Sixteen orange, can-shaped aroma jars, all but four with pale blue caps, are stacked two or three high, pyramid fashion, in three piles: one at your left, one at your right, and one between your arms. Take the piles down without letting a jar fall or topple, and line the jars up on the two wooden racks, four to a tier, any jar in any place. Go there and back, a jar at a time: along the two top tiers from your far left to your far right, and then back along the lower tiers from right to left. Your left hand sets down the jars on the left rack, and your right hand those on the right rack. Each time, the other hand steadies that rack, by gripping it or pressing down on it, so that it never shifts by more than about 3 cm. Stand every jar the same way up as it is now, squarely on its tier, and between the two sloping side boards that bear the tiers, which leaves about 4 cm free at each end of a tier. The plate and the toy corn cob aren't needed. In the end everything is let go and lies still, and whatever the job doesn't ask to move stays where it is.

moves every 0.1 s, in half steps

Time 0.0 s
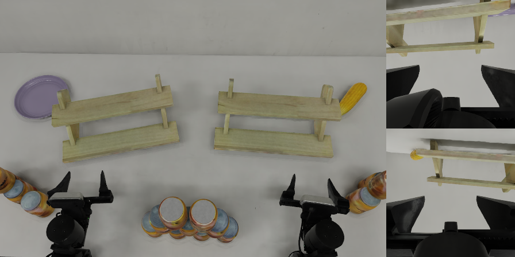C562 R580694313518514597402508517089 L419692316494512599400493494088

R501480513 L500480514
R500462526 L501462528
R482454535504498500494 L516438518503504501500
R463462538504494500494 L533432500501510502500
R428488539500484500477 L561440469485526507500
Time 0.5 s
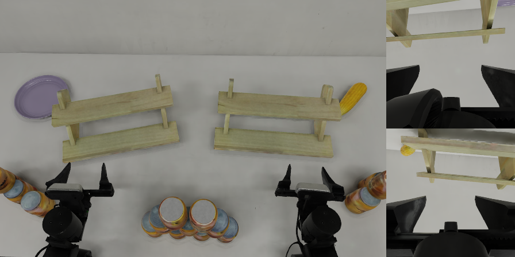C562 R574688320512516598401509510079 L424680318500513599400492501088

R398506541496476500480 L579452442473540513500
R379516541494464502470 L583462433467550516500
R378512542494460502479 L577472434465550520500
R369512543494450502469 L576476437463554521500
R364512544492444503478 L575474438465556520500
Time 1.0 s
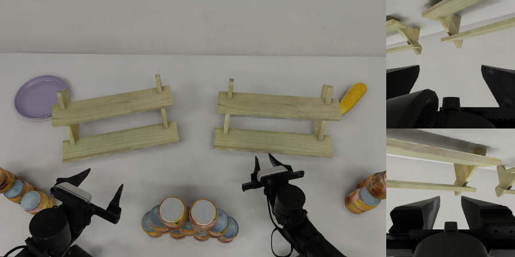C562 R544694330479526594404510476030 L443668303536537586411486543088

R360514541491440501472 L575472438466556517500
R359516540491438501482 L576470437466556517500
R361520539490438499486 L577466434466556517500
R362522536488438500495 L579464431467556519500
R362524533488442500500 L583462428469552518500
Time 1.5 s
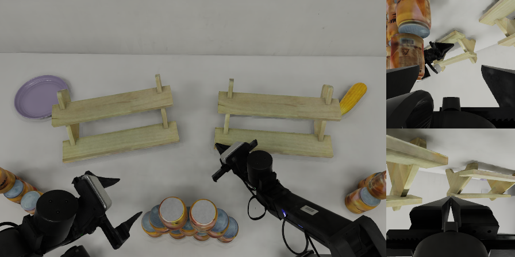C562 R510698341438534570427506432000 L463657288561562549442492581088

R364528532487446499500 L581460427472548516500
R375532530488456496500 L564468440480530510500
R384532526490462495500 L549476454487516506500
R412530518492476495500 L522488479492504503500
R434528511493486497500 L507498496
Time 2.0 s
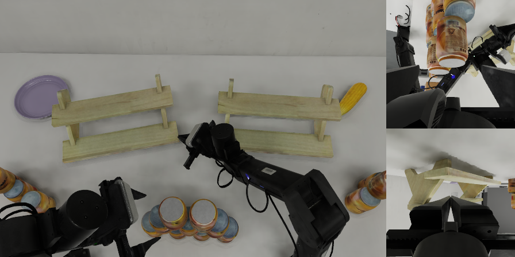C562 R482702349420539546451502413000 L475651277565570528461500592088

R467520507494494499500
R491516501
R502512499
R502512499
R502514499
R500512500
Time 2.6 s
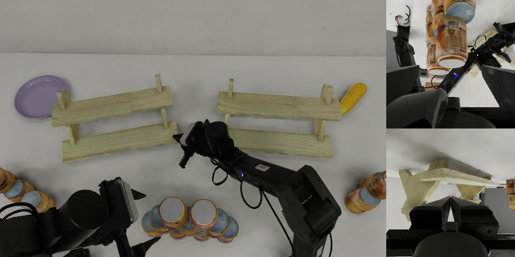C562 R480703350420539545452502412000 L475651277565570528460500592088

R500510500
R500506500
hold
hold
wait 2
R499510513 L512514507
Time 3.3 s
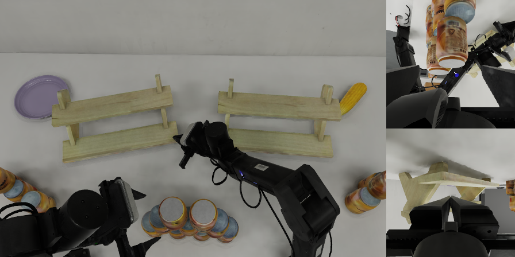C562 R480705350420540544452500412000 L475651277565571528460500592088

R496520527 L523528514
R495522529 L538542519
R494518525 L546548520
R495516515 L542542518
R497518507 L539534516
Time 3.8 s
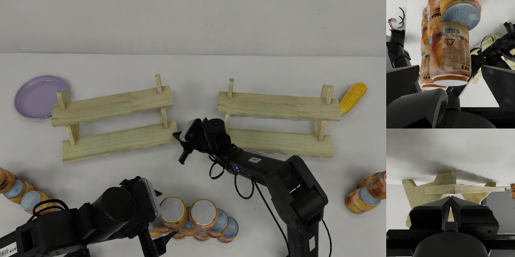C562 R479710355420541544452499412000 L482661281564572528459500591088

R498518501 L528520511
R500522500 L521514508
R502526499 L512506504503500498460
R505530497 L506502501502500499460
R507530496496502493500 L501500502502500499471
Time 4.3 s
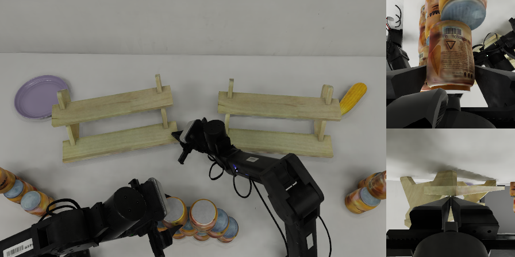C562 R478711356418536544453501412000 L486665283564571529459500591065

R506530494496502493500 L501500502502500499480
R506530494495502492500 L503500501500500500480
R506530494493502493500 L503498501500500500480
R507530493493502493500 L496482500
R507530493493502493500 L487464499
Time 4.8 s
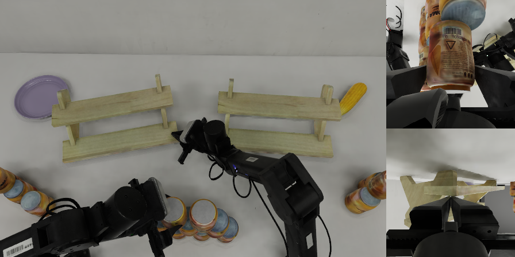C562 R478711356418535544453502412000 L486664283563572528459500591065

R507526496493502493500 L464454518501492497490
R507524496493502493500 L446450539502486496490
R507524496494502494500 L421470567503472498490
R507522496494502494500 L410488581503462498490
R507522496494502494500 L403500590502452499490
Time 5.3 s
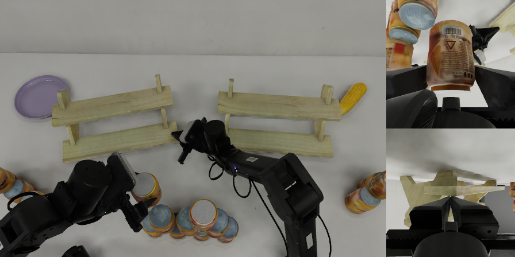C562 R478711356418536544453502412000 L468658297554572544437500578065

R507522496494502494500 L404506592501448497490
R507522496494502494500 L410506590502444496490
R507522496494502494500 L415502590505442497490
R507522496494502494500 L418500590506440498490
R507522496494502494500 L414500593506436498490
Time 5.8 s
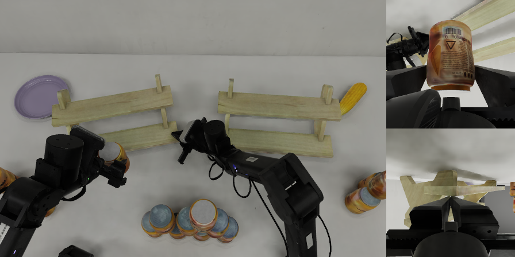C562 R478711356418536544453502412000 L445662318525573563408499539065

R507522496494502494500 L413500591507436496490
R507522496494502494500 L413500591508436497490
R507522496494502494500 L411498595508434497490
R507522496494502494500 L408496597508434497490
R507522496494502494500 L404494602509434499490
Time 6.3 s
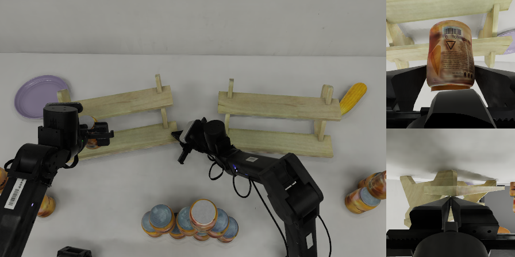C562 R478711356418536544453502412000 L424666340490574567401499487065

R507522496494502494500 L403496604510436501490
R507522496494502494500 L412500604508444502490
R507522496494502494500 L421500600508452502490
R507522496494502494500 L437506587507466500490
R507522496494502494500 L448512575507476500490
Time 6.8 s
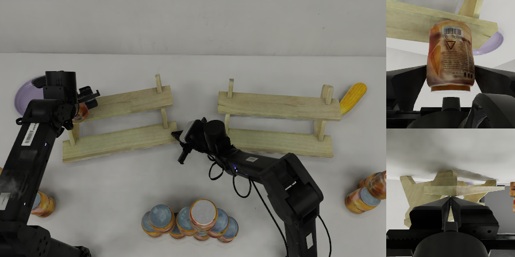C562 R478711356418536544453502412000 L406671363466574559412498452065

R507522496494502494500 L466520550508486502490
R507522496494502494500 L478526533507492503490
R507522496494502494500 L487520517507496503490
R507522496494502494500 L491514513506498501490
R507522496494502494500 L494504506
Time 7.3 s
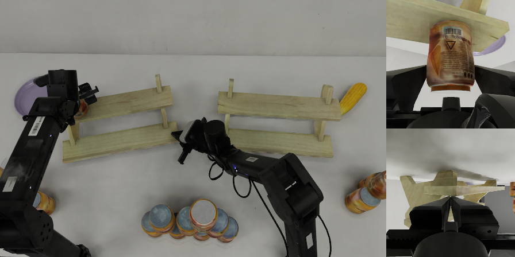C562 R478711356418536544453502412000 L403677368464572560414499448065

R507522496494502494500 L495502503
R507522496494502494500
R507522496494502494500
R507522496494502494500
R507522496494502494500
R507522496494502494500
R507522496494502494500
R507522496494502494500
R507522496494502494500
R507522496494502494500
R507522496494502494500
R507522496494502494500
R507522496494502494500 L499500498499498503514
R507522496494502494500 L499500498498498501514
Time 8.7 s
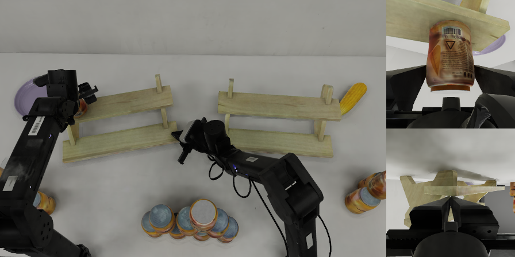C562 R478711356418536544453502412000 L402677368462571559415499448071

R507522496494502494500 L500500500500500500510
R507522496494502494500 L504498500
R507522496494502494500 L504498500
R507522496494502494500
R507522496494502494500 L507478493
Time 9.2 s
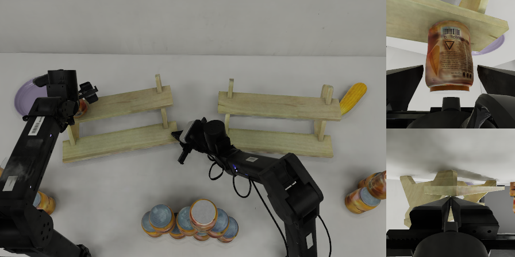C562 R478711356418536544453502412000 L402677368463571559415499448077

R507522496494502494500 L510454486
R507522496494502494500 L521432473
R507522496494502494500 L531430459498502501500
R507522496494502494500 L557450433497518502500
R507522496494502494500 L577468413497532502500
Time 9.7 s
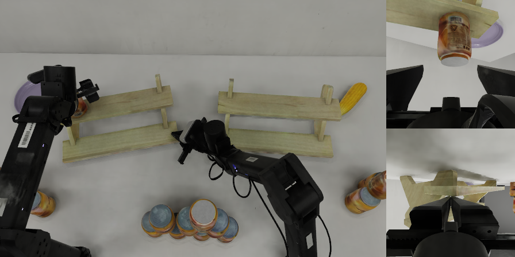C562 R478711356418536544453502412000 L411662359467570563411500454077

R507522496494502494500 L594482402497548499505
R507522496494502494500 L601490402497556499505
R507522496494502494500 L601492405497562502500
R507522496494502494500 L598492409497566502500
R507522496494502494500 L592492410499566503500
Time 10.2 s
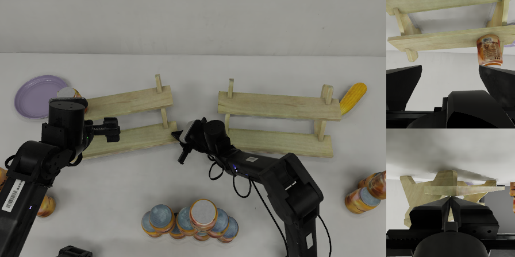C562 R478711356418536544453502412000 L432658338496571571400501494081

R507522496494502494500 L591494411499566503500
R507522496494502494500 L590494414498566501505
R507522496494502494500 L587494414498568501505
R507522496494502494500 L588492411498568501500
R507522496494502494500 L590492410499568503500
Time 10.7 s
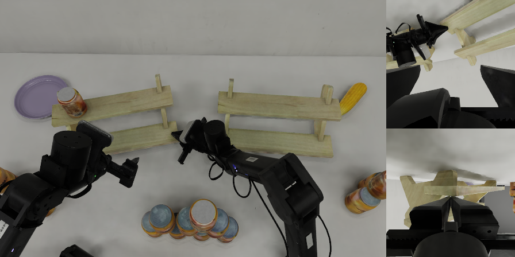C562 R478711356418536544453502412000 L456656315536570561414500551086

R507522496494502494500 L592490406499566503500
R507522496494502494500 L592486403500566500500
R507522496494502494500 L594486398500564500500
R507522496494502494500 L597486396500562500500
R507522496494502494500 L591488401500552500500
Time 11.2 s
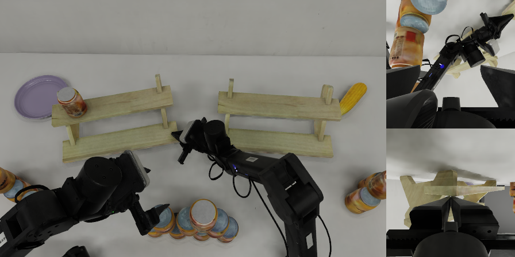C562 R478711356418536544453502412000 L477653293560571537448500585086

R507522496494502494500 L584488409500542500500
R507522496494502494500 L565488430502524499500
R507522496494502494500 L550490452501512497500
R507522496494502494500 L524492478
R507522496494502494500 L508494495
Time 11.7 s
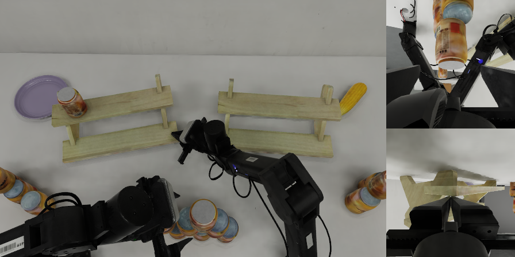C562 R478711356418536544453502412000 L492651277567571522469499595086

R507522496494502494500 L500494500
R507522496494502494500 L500494500
R507522496494502494500 L500496500
R507522496494502494500
R507522496494502494500
R507522496494502494500
R507522496494502494500
R507522496494502494500
R507522496494502494500
R507522496494502494500
R507522496494502494500
R507522496494502494500 L512514504
R507522496494502494500 L524528508
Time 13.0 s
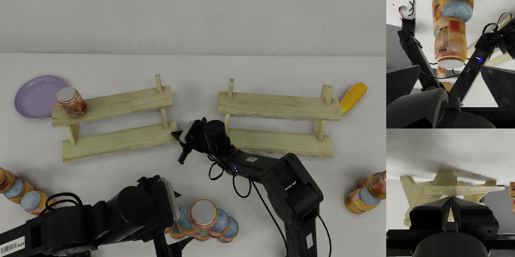C562 R478711356418536544453502412000 L493652278567570523468500595086

R507522496494502494500 L537544514
R507522496494502494500 L546550516
R507522496494502494500 L543544515
R507522496494502494500 L536536512
R507522496494502494500 L527524509
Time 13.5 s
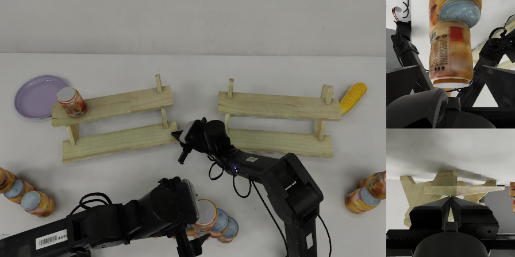C562 R478711356418536544453502412000 L502663281567571523468500595086

R507522496494502494500 L519516507
R507522496494502494500 L509508504500500500460
R507522496494502494500 L504504502500500500460
R507522496494502494500 L501502502500500500472
R507522496494502494500 L501502502501500502480
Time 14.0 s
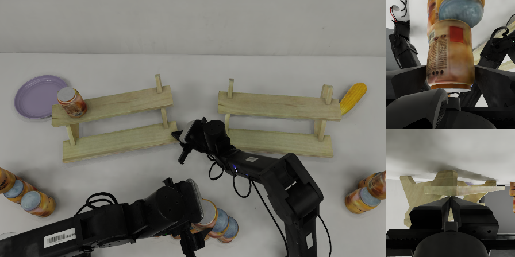C562 R478711356418536544453502412000 L504664281567570523468499595065

R507522496494502494500 L500502500499500503480
R507522496494502494500 L500502500498500501480
R507522496494502494500 L493486500
R507522496494502494500 L488470500
R507522496494502494500 L469460518500492500490
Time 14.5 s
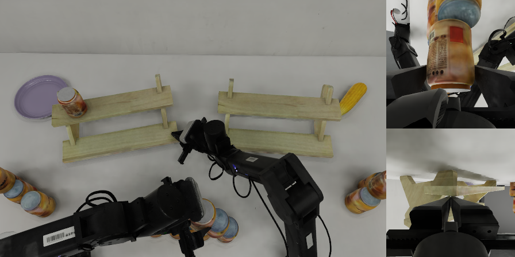C562 R478711356418536544453502412000 L502663282565573523467500594065

R507522496494502494500 L455450538502484496490
R507522496494502494500 L435464570502468496490
R507522496494502494500 L422482590502454496490
R507522496494502494500 L420496598502444499490
R507522496494502494500 L425502595502440499490
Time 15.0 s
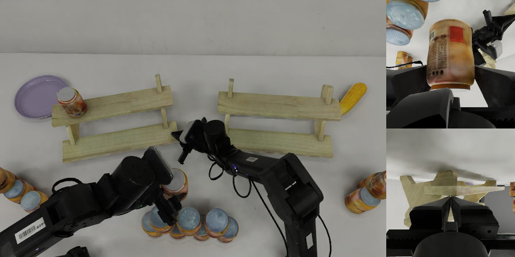C562 R478711356418536544453502412000 L485659300554572544438499578065

R507522496494502494500 L431502589502440496490
R507522496494502494500 L433502588502438496490
R507522496494502494500 L436496586504436495490
R507522496494502494500 L438496585504436495490
R507522496494502494500 L438494582507436496490
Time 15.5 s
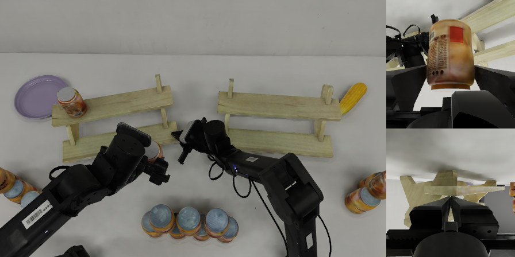C562 R478711356418536544453502412000 L470662318528574562410499543065

R507522496494502494500 L437492580507436496490
R507522496494502494500 L437492580507434496490
R507522496494502494500 L435492580508434497490
R507522496494502494500 L430496580506434498490
R507522496494502494500 L427498579506434498490
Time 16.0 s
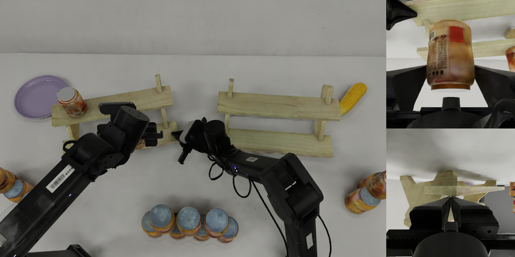C562 R478711356418536544453502412000 L454665339491573568401498488065

R507522496494502494500 L425498579507434500490
R507522496494502494500 L422498578506434501490
R507522496494502494500 L412500582505434504490
R507522496494502494500 L406502583505434504490
R507522496494502494500 L405506577505440504490
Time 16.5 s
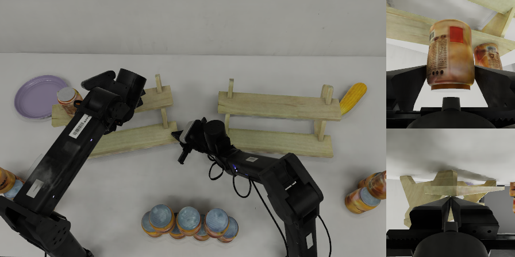C562 R478711356418536544453502412000 L436667360459573555419499441065

R507522496494502494500 L408508568503448505490
R507522496494502494500 L420514553503464505490
R507522496494502494500 L430520542502474506490
R507522496494502494500 L454524529503486505490
R507522496494502494500 L474528519503494505490
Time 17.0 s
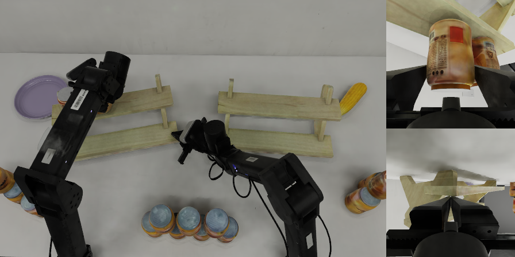C562 R478711356418536544453502412000 L421675371448573544435498424065

R507522496494502494500 L487522509503498505490
R508522497494502494500 L492510505505498504490
R507522496494502494500 L494506502
R507522496494502494500 L496504500
R507522496494502494500 L497504499
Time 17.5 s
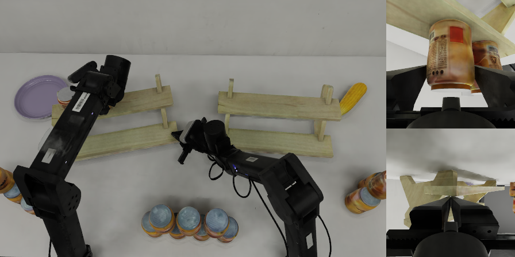C562 R478711356418536544453502412000 L421676372447571546435500424065

R507522496494502494500 L497506499
R507522496494502494500 L497504499
R507522496494502494500 L497504499
R507522496494502494500 L496504498
R507522496494502494500 L496504498
R507522496494502494500 L497504499
R507522496494502494500 L497504499
R507522496494502494500 L497504499
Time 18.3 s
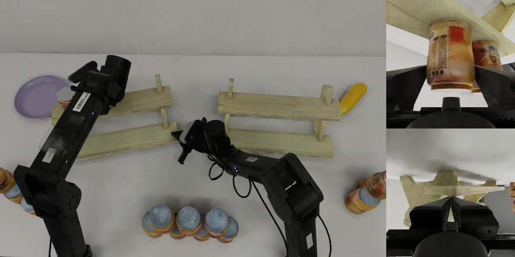C562 R478711356418536544453502412000 L421676372446571546435500424065

R507522496494502494500 L499504498
R507522496494502494500 L499504498
R507522496494502494500
R507522496494502494500
R507522496494502494500
R507522496494502494500 L499502498498500501514
R507522496494502494500 L499502498498500501514
R507522496494502494500 L499502498498500501510
R507522496494502494500 L504490502
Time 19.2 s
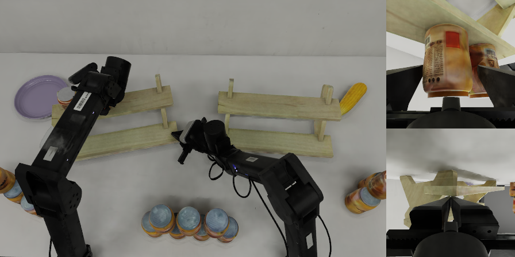C562 R478711356418536544453502412000 L420679371445572543436497423077

R507522496494502494500 L505488504
R507522496494502494500 L504488502
R507522496494502494500 L503492501
R507522496494502494500 L507472496
R507522496494502494500 L512450490
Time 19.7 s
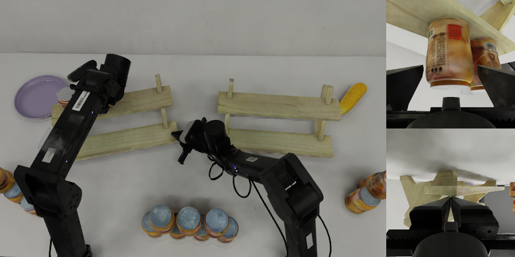C562 R478711356418536544453502412000 L421674371446571545435499424077

R507522496494502494500 L521440473500502500500
R507522496494502494500 L524446459
R507522496494502494500 L538468426500522500500
R507522496494502494500 L549486398506540501500
R507522496494502494500 L556496398511556498505
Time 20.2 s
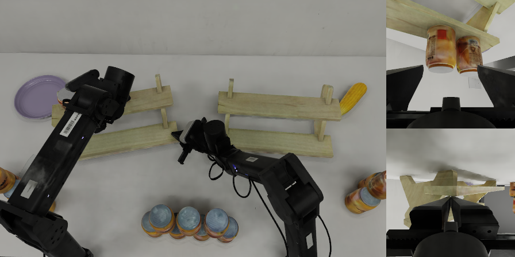C562 R478711356418536544453502412000 L429665354454570556422500437078

R507522496494502494500 L556506412514564496505
R507522496494502494500 L554510421512568497500
R507522496494502494500 L552506425512568497500
R507522496494502494500 L551506427512568497500
R507522496494502494500 L551506427511568498500
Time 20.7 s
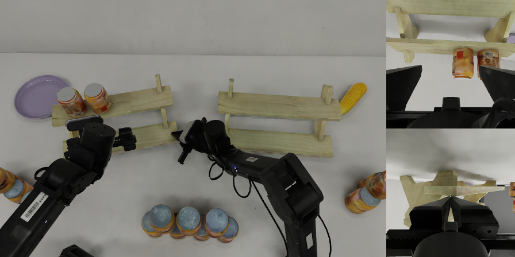C562 R478711356418536544453503412000 L439667334488565575402506479081

R507522496494502494500 L551504427511570498505
R507522496494502494500 L552506425511570498505
R507522496494502494500 L552504422512570497500
R507522496494502494500 L551504420512570497500
R507522496494502494500 L552506417512570497500
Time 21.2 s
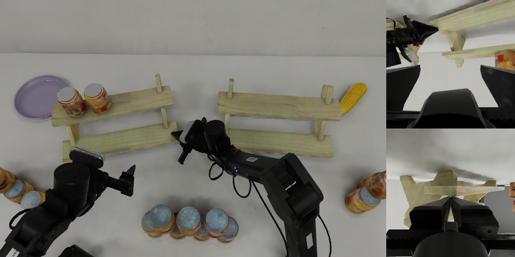C562 R478711356418536544453503412000 L450669313534557575408506538086

R507522496494502494500 L553506412511572498500
R507522496494502494500 L554508402511572498500
R507522496494502494500 L554510395511570498500
R507522496494502494500 L557512388511566498500
R507522496494502494500 L556510384510562496500
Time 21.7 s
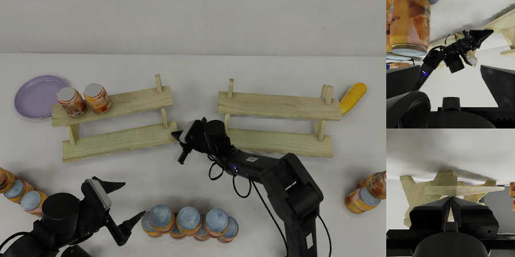C562 R478711356418536544453503412000 L460672292567552553437502577086

R507522496494502494500 L542508407505540497500
R507522496494502494500 L530506431503520498500
R507522496494502494500 L511502469
R507522496494502494500 L501496494
R507522496494502494500 L501496502
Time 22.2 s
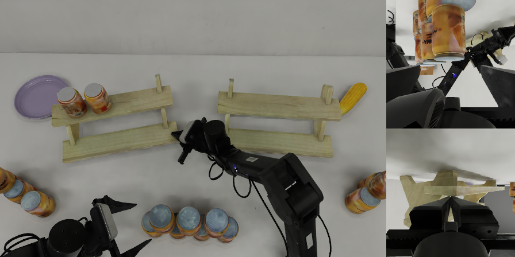C562 R478711356418536544453503412000 L467673278576551541453498588086

R507522496494502494500 L503496498
R507522496494502494500 L502496496
R507522496494502494500 L502496496
R507522496494502494500 L503496498
R507522496494502494500
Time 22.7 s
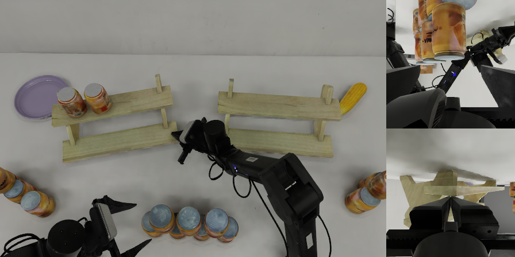C562 R478711356418536544453503412000 L467673278576550541453499588086

R507522496494502494500
R507522496494502494500
R507522496494502494500
R507522496494502494500
R507522496492502495500
R507522496492502495500 L510514505
R507522496494502494500 L521528510
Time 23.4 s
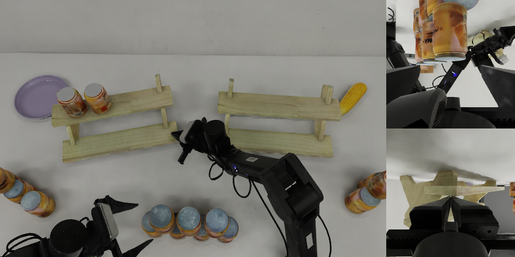C562 R478711356418536544453503412000 L468675279577550541453500588086

R507522496494502494500 L535542518
R507522496494502494500 L543546523
R507522496494502494500 L540540522
R507522496492502495500 L533530519
R507522496492502495500 L524518515
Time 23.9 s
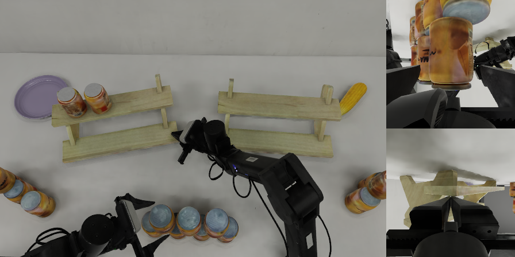C562 R478711356418536544453503412000 L476686283577550540454500589086

R506522494494502494500 L516512511
R506522494494502494500 L509504506502500499460
R507522496492502495500 L503502505500500500460
R508522497492502495500 L501500502500500500472
R507522496494502494500 L500502500500500500481
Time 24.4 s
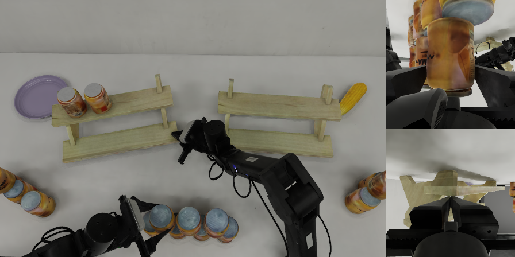C562 R478711356418536545453503412000 L478686284577550540454500589064

R506522494494502494500 L501502502501500502481
R506522494492502495500 L499502503501500502481
R507522496492502495500 L494484502
R507522496494502494500 L489468498
R507522496494502494500 L478448521500490500490
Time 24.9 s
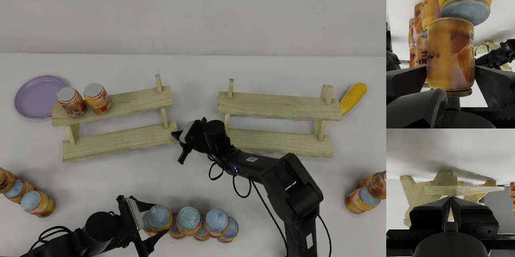C562 R478711356418536545453503412000 L477686283575552539453500588064

R507522496492502495500 L471430544504482495490
R507522496492502495500 L461436577506464494490
R506522494494502494500 L457450596505452497490
R506522494494502494500 L457462603503442498490
R507522496492502495500 L458464602505438497490
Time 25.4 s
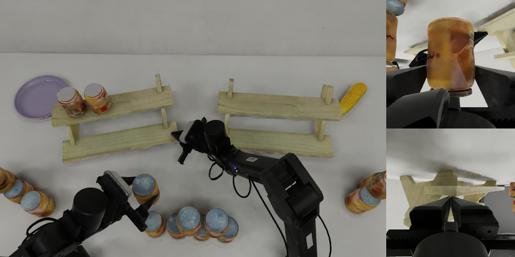C562 R478711356418536545453503412000 L466676303556554563425499566064

R507522496492502495500 L461462596507436496490
R507522496494502494500 L463460595508436495490
R507522496492502495500 L462460593509434492490
R507522496492502495500 L460462590509434492490
R506522494492502495500 L459462588508434495490
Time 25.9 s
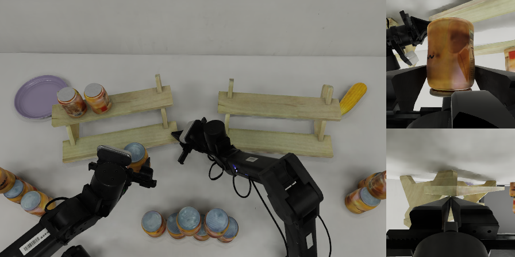C562 R478711356418536545453503412000 L458672323518554582403498523064

R506522494492502495500 L458462586510432496490
R507522496492502495500 L457466585510432496490
R507522496492502495500 L453470582508432497490
R506522494492502495500 L451472583508432497490
R506522494492502495500 L451474583507430500490
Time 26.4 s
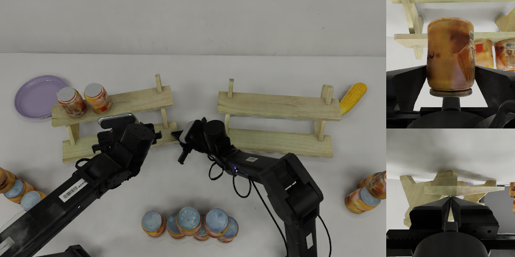C562 R478711356418536545453503412000 L451669342480553582403498477064

R506522494494502494500 L450476589507430500490
R507522496492502495500 L448480590508430502490
R507522496492502495500 L449490592507436503490
R507522496492502495500 L453498589506442506490
R506522494492502495500 L458510576504456507490
